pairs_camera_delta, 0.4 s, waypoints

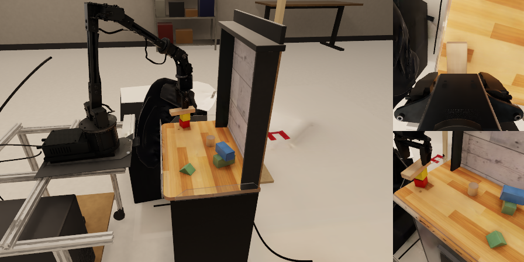R -51 -102 899, 0 87 49, 36 46 -81, 51. Camera 466, 0 -86 -50

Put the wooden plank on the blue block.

position x=+0 y=+21 z=+13 rotation rx=+0.1 ry=+0.1 rz=+0.2 grip=+1
